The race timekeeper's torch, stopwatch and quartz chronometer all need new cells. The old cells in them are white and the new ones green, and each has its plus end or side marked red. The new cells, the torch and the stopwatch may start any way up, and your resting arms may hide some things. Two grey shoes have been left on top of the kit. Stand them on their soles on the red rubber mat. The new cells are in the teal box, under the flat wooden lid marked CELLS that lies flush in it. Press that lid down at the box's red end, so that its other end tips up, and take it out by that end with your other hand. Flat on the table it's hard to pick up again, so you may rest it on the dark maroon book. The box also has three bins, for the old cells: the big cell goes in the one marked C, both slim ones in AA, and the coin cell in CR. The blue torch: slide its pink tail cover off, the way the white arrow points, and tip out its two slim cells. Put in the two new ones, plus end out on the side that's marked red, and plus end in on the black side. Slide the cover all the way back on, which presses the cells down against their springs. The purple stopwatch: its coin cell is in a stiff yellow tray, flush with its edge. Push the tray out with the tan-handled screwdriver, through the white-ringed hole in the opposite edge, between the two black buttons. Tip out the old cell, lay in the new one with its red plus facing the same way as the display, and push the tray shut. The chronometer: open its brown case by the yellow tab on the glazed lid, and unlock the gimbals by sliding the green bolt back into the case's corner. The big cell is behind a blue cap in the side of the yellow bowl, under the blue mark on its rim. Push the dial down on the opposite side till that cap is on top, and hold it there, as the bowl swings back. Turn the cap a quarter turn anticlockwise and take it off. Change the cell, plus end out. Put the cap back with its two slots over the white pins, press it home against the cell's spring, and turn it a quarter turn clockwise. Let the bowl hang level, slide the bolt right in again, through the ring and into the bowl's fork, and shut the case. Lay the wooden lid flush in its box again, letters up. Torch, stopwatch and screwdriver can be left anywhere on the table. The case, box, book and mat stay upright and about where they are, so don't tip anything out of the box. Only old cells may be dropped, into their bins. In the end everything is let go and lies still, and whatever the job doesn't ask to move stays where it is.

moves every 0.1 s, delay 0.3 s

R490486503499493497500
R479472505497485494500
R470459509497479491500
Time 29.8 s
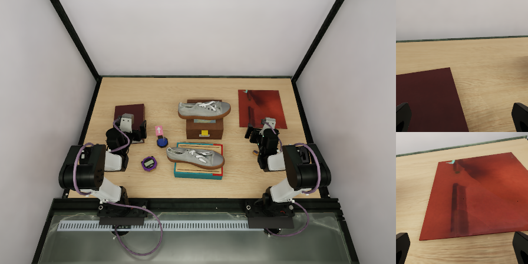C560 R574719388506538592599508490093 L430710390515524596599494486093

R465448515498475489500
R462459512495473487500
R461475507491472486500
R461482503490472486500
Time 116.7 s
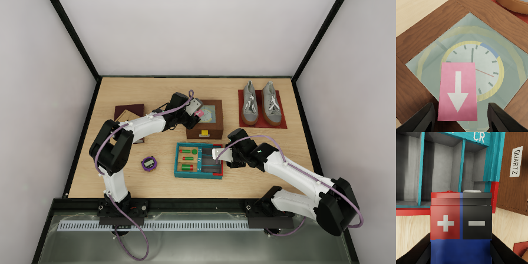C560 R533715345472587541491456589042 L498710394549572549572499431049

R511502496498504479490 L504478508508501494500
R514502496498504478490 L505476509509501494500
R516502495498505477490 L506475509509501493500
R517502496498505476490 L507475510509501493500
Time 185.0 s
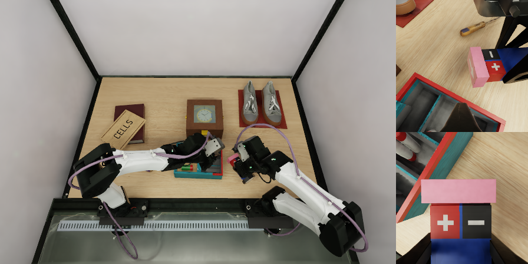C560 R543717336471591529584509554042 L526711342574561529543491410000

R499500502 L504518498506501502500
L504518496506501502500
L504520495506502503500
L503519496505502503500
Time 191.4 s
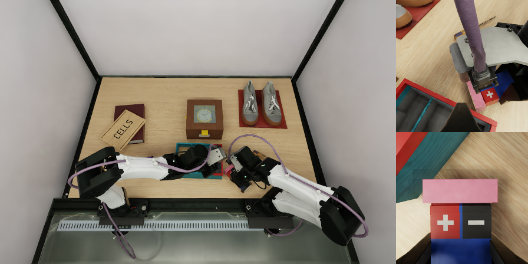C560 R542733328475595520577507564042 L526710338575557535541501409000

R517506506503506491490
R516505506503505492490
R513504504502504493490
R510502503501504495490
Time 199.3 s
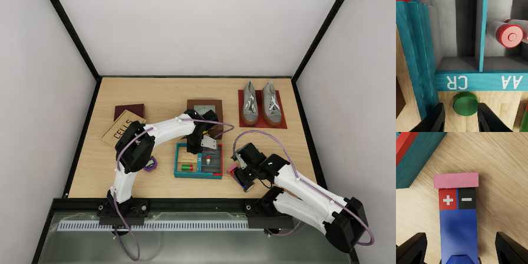C560 R548723329485596525581497559062 L498727357498600503498503400032

hold
hold
hold
L499500499499500500468
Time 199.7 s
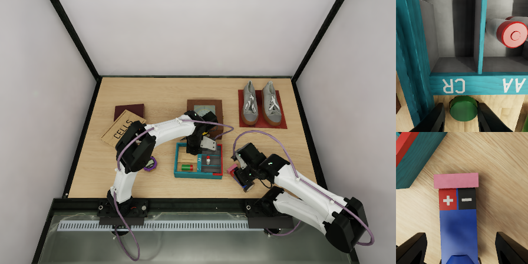C560 R548723329485596525581497559062 L498728357498600503498503400032

L499500499500500500468
L499500499500500500478
L500500499500500500478
L500500500500500500478
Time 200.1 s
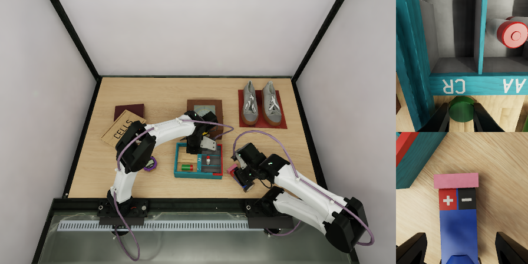C560 R548723329485596525581497559062 L498728357498600503498502400023

L500485499501499497490
L500470499502499494490
L500459498502499492490
R491489506496499508500 L502453497505498485490
R483478511492498515500 L503454496507497478490
R475467516488497521500 L503459496508496473490
R470465514486494523500 L507463500509495469490
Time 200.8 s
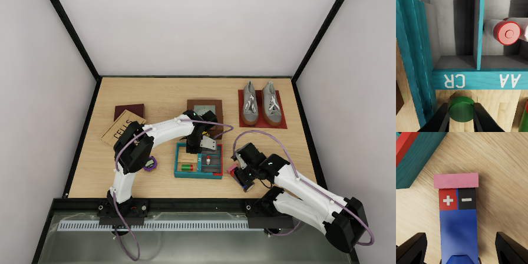C560 R548723329484596525581498559062 L498723356502600505498505400023

R468467508484491525474 L513463505511495467490
R468467503483490526474 L517463507511495466490
R468464502484490527483 L519461508512495465490
R467463502483490528500 L520459509512495464490
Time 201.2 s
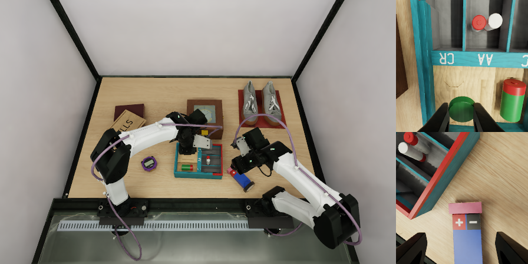C560 R541712338466593516581520556053 L495716352522597511503510401023

R467463501483491528500 L519458509513495463490
R467462501482492528500 L519455509513496463490
R468460501482493529500 L519453508514496463490
R468458502482493529500 L519450509514496463490
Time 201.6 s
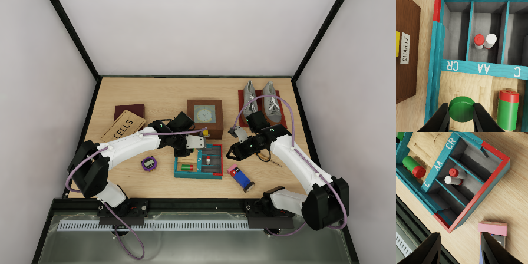C560 R532701344444583503570546555036 L496711351545587520511517402023

R469457502482494530500 L519449508514496462490
R469456503481494530500 L517448509514496462490
R470454503481494530500 L516446508515496462490
R471453505481495530500 L515443508515496462490
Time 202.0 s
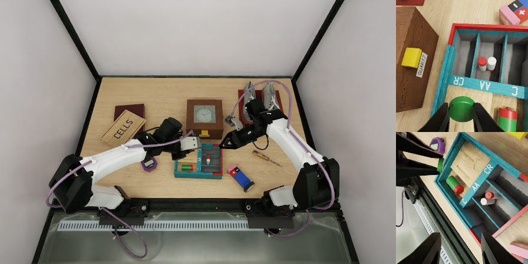C560 R524691349426567489554568551036 L497705350565570530521521405023

R472453505481495530500 L514440508516497462490
R474455504482496529500 L513440507516497463490
R480462501484496524500 L511444507514498469490
R488472497487498517500 L509443505515498468490
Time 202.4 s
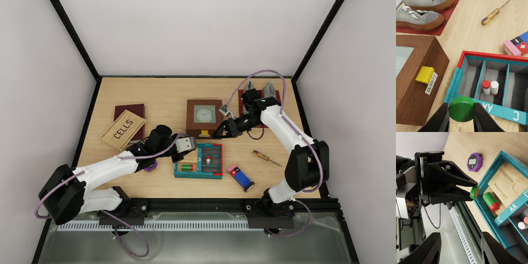C560 R515679355412542478530586541036 L499699350580545540533522408023

R492480494491498512500 L508440503516497467490
R496486492492499508500 L506448501514498472490
R497489493494499506500 L504449502513497473490
R498491493495499505500 L504450502513497473490
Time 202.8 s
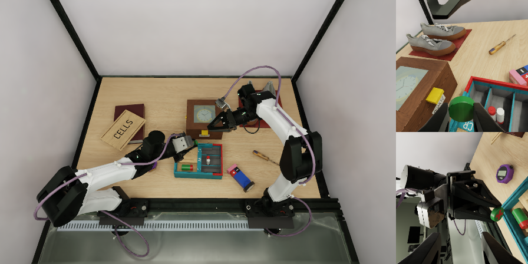C560 R512673357408528474518592534036 L500693351586523545541520411023

R498492493496499505500 L503453501512497474490
R498493493496499504500 L502460501510498479490
R499496494497499503500 L500458501510497480490
R500498496 L499457500511497479490
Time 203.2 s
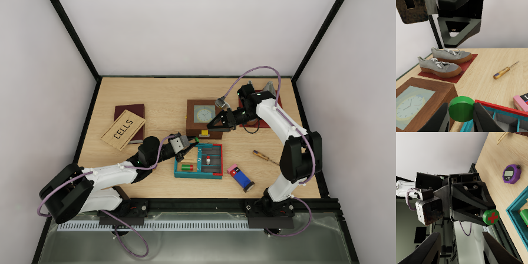C560 R511672356407525473516593532036 L501689351588508547545519413023

R501500497 L499461499510497480490
R502502497 L499464499510497480490
R502502497 L497463499509497481490
R501502498 L496465499509498483490
